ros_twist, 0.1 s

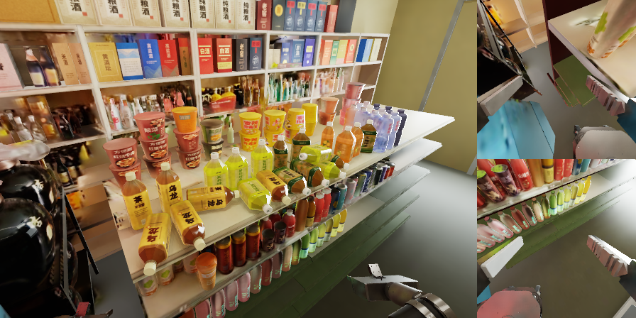R 537 -427 -86, 73 -2 -68, -1 -100 2, 78. L 505 436 -160, 73 2 -68, 1 -100 -2, 78. Base. Camera 68 0 604, 89 -4 -46, -4 -100 0

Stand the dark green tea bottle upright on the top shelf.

right_twist: {linear: {x: 0.000, y: 0.000, z: 0.000}, angular: {x: 0.00, y: 0.00, z: 0.00}}
right_gripper: {position: 0.078}
left_twist: {linear: {x: 0.000, y: 0.000, z: 0.000}, angular: {x: 0.00, y: 0.00, z: 0.00}}
left_gripper: {position: 0.078}
cmd_vel: {linear: {x: 0.044, y: -0.022}, angular: {z: 0.07}}
